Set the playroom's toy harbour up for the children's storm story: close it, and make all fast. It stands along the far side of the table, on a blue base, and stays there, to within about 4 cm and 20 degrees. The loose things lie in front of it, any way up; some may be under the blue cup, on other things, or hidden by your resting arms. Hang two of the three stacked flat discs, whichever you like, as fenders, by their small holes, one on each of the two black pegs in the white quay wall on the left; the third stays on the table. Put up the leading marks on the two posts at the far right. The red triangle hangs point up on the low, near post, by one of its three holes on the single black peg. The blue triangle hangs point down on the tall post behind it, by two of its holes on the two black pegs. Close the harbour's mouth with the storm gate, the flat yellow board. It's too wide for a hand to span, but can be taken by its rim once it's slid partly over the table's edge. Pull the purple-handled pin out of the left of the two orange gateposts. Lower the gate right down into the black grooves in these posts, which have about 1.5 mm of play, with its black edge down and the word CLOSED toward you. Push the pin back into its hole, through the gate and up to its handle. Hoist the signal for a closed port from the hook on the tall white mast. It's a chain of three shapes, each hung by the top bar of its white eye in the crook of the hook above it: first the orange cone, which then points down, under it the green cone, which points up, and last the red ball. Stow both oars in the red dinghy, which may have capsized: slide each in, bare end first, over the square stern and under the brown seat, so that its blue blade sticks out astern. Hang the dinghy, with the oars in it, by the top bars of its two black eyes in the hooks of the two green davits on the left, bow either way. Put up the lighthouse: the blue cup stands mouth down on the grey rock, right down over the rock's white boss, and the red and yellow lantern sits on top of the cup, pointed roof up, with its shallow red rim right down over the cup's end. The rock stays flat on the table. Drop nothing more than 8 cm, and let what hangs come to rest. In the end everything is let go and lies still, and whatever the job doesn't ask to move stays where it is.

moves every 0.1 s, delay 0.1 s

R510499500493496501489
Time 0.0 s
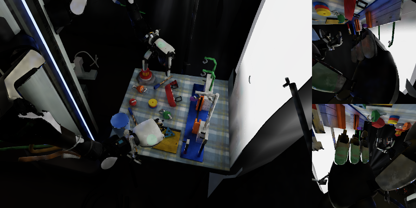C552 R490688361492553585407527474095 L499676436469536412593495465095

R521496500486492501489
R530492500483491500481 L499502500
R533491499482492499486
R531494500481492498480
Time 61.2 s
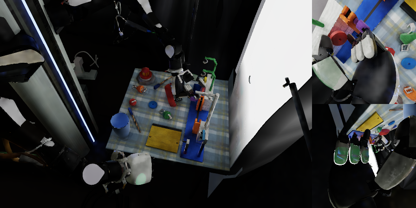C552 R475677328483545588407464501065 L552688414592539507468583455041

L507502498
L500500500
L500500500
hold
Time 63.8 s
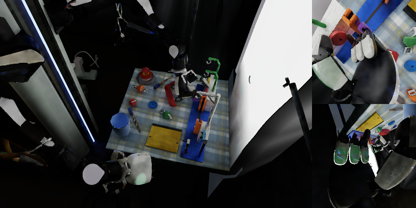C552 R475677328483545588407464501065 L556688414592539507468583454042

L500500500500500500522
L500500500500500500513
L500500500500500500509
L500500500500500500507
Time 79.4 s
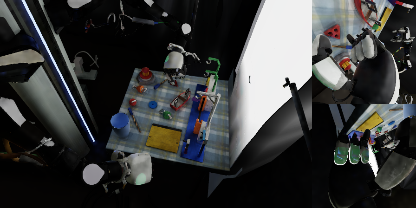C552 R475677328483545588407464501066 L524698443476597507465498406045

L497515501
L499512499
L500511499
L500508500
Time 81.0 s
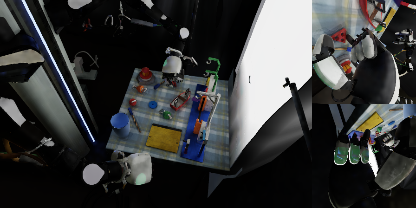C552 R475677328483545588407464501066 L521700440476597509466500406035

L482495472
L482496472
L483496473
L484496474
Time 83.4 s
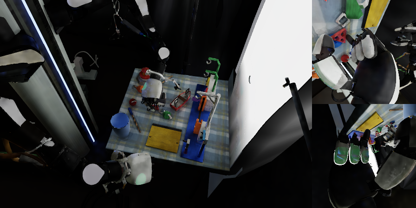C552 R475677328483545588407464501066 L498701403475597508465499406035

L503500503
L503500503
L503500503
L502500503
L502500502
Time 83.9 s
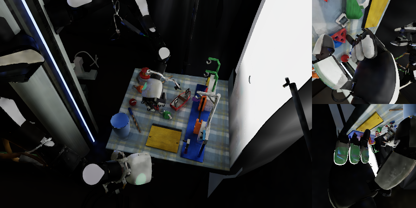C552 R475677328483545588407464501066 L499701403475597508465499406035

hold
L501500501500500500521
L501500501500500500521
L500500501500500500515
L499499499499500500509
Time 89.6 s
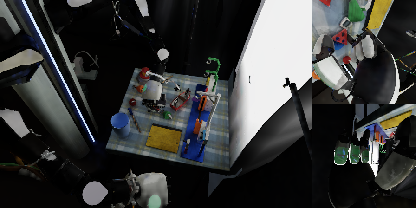C552 R491674305496566575401485508066 L499702404479597512465504407035

L501476498499495504490
L503480496498490508490
L503486495497487510490
L503487495497485511490
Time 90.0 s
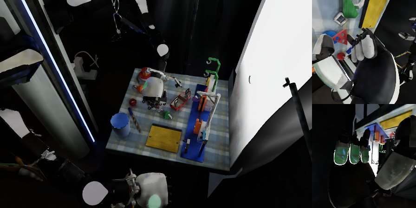C552 R491674305496566575401485508066 L499696402471595510472501404035

L504488494497484512490
L505488494497485512490
L505487492497485513490
L506487492497484512490
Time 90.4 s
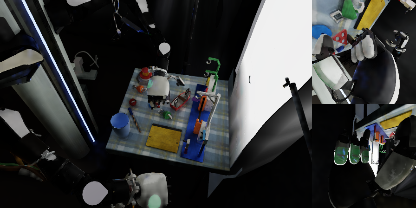C552 R491674305496566575401485508066 L499693401454589499493496400035

L507487491497484512490
L505488491497485512490
L505488490496485512490
L505488490496485512490
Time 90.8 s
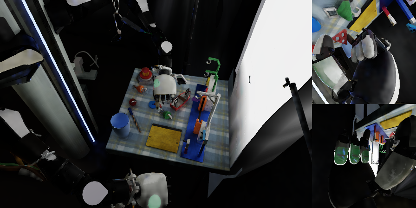C552 R491674305496566575401485508066 L501689398441579485516493401035

L505489490497485513490
L506489489497485512490
L506489489497485512490
L505489488496485513490
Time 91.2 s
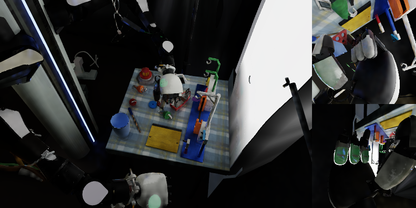C552 R491674305496566575401485508066 L503686394432565466541495409035

L506490488496485512490
L505491488497485513490
L505491489497486513490
L506491489496486512490
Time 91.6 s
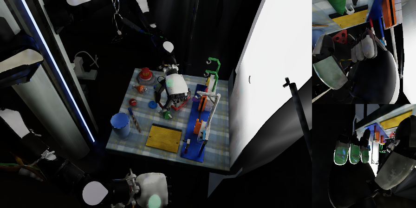C552 R491674305496566575401485508066 L504683390430552451557500418035

L507491488496485512490
L507491488496485513490
L506492487496486513490
L505492487496486513490
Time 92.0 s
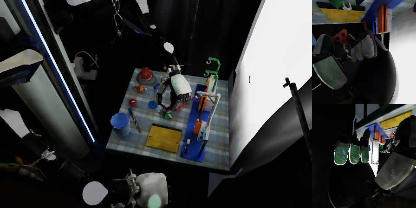C552 R491674305496566575401485508066 L507681386435536433574510433035

L505492487496486513490
L506492487496485513490
L506492487496485513490
L506493487496486512490
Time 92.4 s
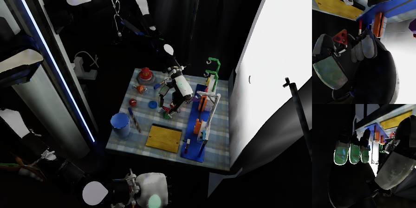C552 R491674305496566575401485508066 L510679381446520419584522450035

L505493487496487512490
L505493486496486512490
L505493486496486513490
L504494487496486512490
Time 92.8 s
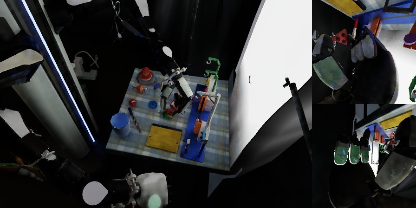C552 R491674305496566575401485508066 L513678377461509409587535466035

L504493486495486513490
L504493487496486512490
L504493486496486513490
L504493486496486513490
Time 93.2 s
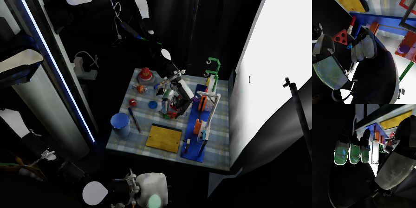C552 R491674305496566575401485508066 L515676373478499403586547480035

L504494486496486513490
L504494486496486512490
L503494486495486512490
L502495486495486513490
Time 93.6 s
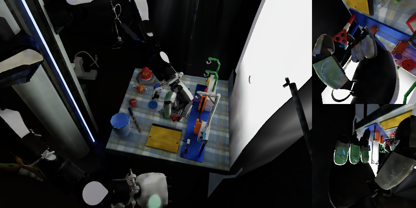C552 R491674305496566575401485508066 L517675369499492400579561494035

L502496487496486513490
L502496487496487512490
L501496490497492507490
L501496491497493507490
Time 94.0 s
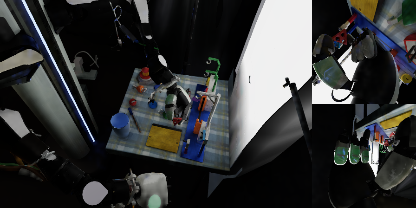C552 R491674305496566575401485508066 L518675365521488403567574505035

L503495492497491508490
L503495492497491508490
L502495491497491508490
L502496490496490509490
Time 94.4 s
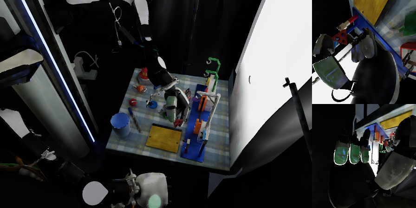C552 R491674305496566575401485508066 L519674363533488406559580510035

L502496491497491508490
L500496493498496504490
L500496496
L501496498
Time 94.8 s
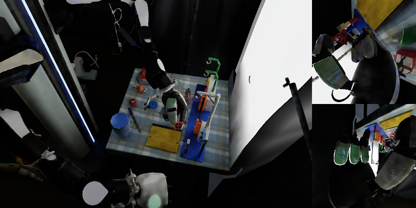C552 R491674305496566575401485508066 L519674360542489410551585513035

L502496499
L502496499
L501496499
L501497499
L500497499
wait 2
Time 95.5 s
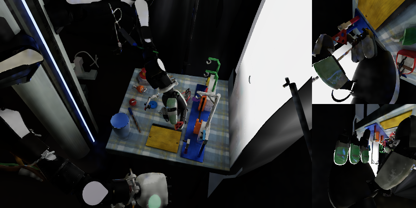C552 R491674305496566575401485508066 L520674360542488410551585513035

L501500496498493505490
L502501493497487510490
L498503489497486512490
L496503487497487512490
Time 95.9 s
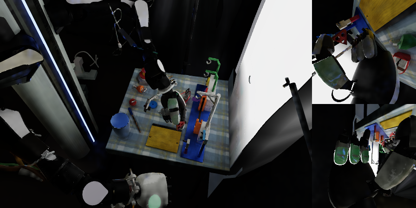C552 R491674305496566575401485508066 L521674359557490419539591516035

L495504486497487512490
L495505487496486512490
L493507487496485512490
L491508488497486512490
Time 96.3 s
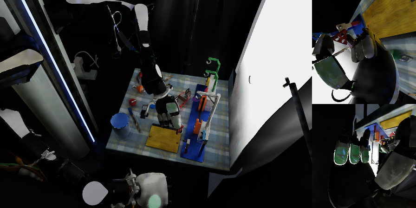C552 R491674305496566575401485508066 L521675355574496433519597516035

L491508488497486511490
L492508488496486511490
L493508488496486511490
L493508488496486511490
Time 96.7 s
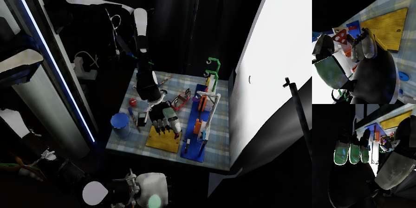C552 R491674305496566575401485508066 L519678352587506451500599512035

L495507489497486510490
L495507490496486510490
L496506491497488509490
L497505492497490508490
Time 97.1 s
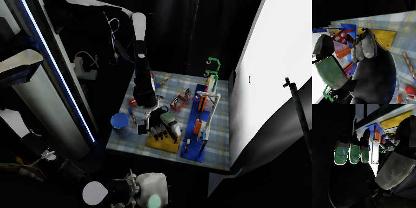C552 R491674305496566575401485508066 L518681349594516469484599505035

L501503494498494504490
L504502495
L507502497
L508502498
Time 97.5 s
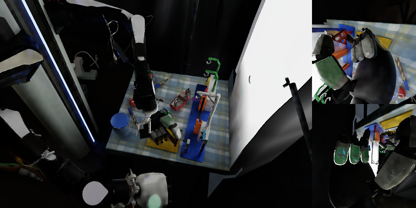C552 R491674305496566575401485508066 L520682348594519474481598502035

L506502498
L503501499
hold
hold
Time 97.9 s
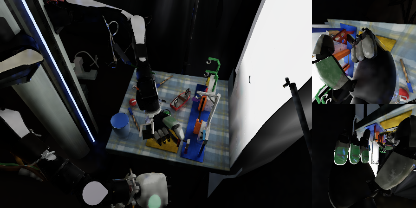C552 R491674305496566575401485508066 L522682347595519474481598502035

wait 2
L501501498
L504502498
L506502498
L507501498
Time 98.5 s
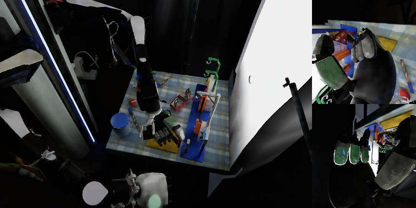C552 R491674305496566575401485508066 L523683347594519473481598502035

L507501498
L507502498
L507502498
L508502498
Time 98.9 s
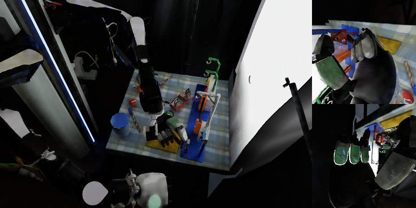C552 R491674305496566575401485508066 L525683346595519473481598502035

L505501498
L502500499
hold
hold
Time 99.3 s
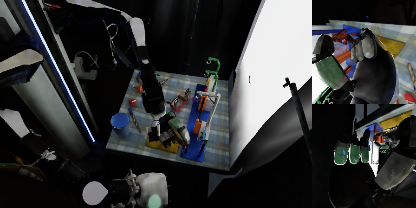C552 R491674305496566575401485508066 L527683346595519474481598502035

hold
L499500500500500500531
L499500500500500500531
L500500500500500500523
L500500500500500500514
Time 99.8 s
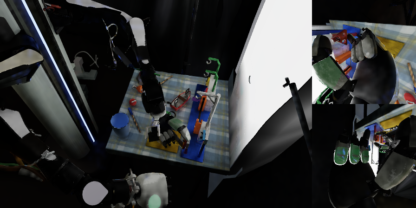C552 R491674305496566575401485508066 L527683346595519474481598502050

L501500500500500500509
L500500500500500500506
L500500500500500500505
L500500500500500500505
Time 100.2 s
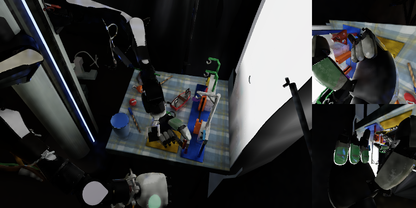C552 R491674305496566575401485508066 L527683346595519474481598502055

L500500500500500500505
L500500500500500500505
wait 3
L488498504
L476495507
L475494509502506497500
L483495510503510494500
L495494515503513490500
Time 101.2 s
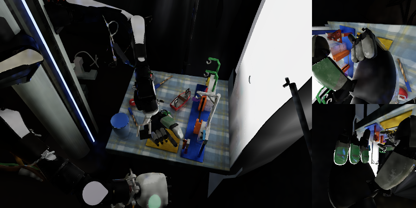C552 R491674305496566575401485508066 L518681346594518470482598503055

L503494520503514487500
L507494524503514487500
L508493525503514487500
L510491526503514488500
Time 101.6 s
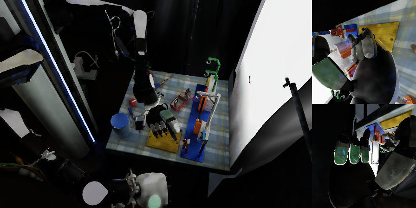C552 R491674305496566575401485508066 L518679352587504451501600509055

L512490528503514488500
L514488529504513488500
L514487530504513487500
L513486530504513487500
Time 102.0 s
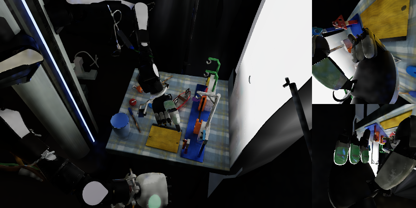C552 R491674305496566575401485508066 L520674361572492431523597513055

L513485531503513487500
R502503515498497498500 L513487529503511489500
R503505530497493496500 L513489527502509490500
R503505542498490495500 L511491524502508491500
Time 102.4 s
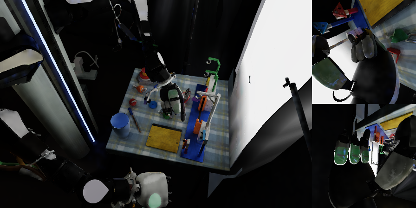C552 R491675308496569573401488505066 L523670371557486419540591512055

R503505544499490495496 L509493523502508491500
R503504542498491495500 L509496524502508491500
R502503540497491496500 L508497524502508491500
R502502541497491496500 L507499525502508491500
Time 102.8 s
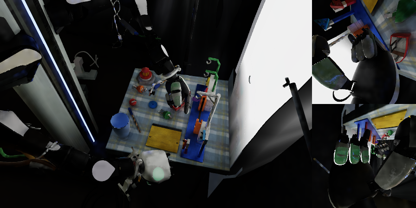C552 R492677322490571570400493493066 L525668377545482412551586509055

R502501541497490495500 L506500525502508491500
R502502542497490495500 L505501526503508491500
R502502542497491496500 L504502527503508491500
R502502543497491496500 L503502528503509491500
